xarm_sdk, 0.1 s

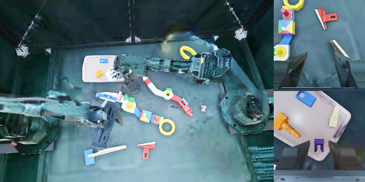R 245 82 33, 30 14 -94, 46 -89 2, 42. L -59 91 129, -13 -34 -93, -93 36 0, 54. Camera -168 27 795, 37 -3 -93, -9 -100 -1
right.set_servo_cartesian([244.8, 81.9, 33.0, 178.9, -19.4, 27.8])
right.set_gripper_position(648)
left.set_servo_cartesian([-59.1, 91.0, 128.8, -179.7, -21.1, -111.2])
left.set_gripper_position(832)

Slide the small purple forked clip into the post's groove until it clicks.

right.set_servo_cartesian([248.4, 84.8, 33.1, 179.8, -20.3, 27.0])
right.set_gripper_position(634)
left.set_servo_cartesian([-61.0, 91.0, 130.3, -179.9, -21.2, -111.2])
left.set_gripper_position(850)
